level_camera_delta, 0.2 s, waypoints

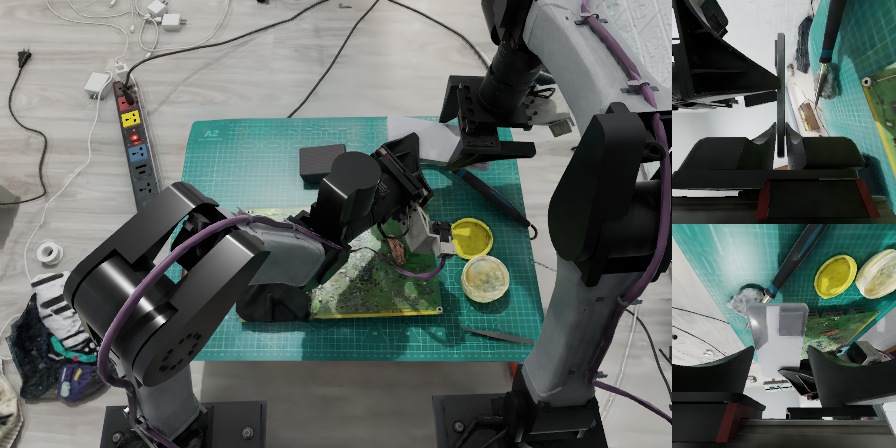R 163 590 410, -8 100 -4, 0 -4 -100, 86. L 101 586 400, 73 22 64, -26 96 -4, 13. Camera 721, -2 91 42, 100 2 0

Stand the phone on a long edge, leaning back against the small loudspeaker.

R503482503502499498501 L500496500501500499487
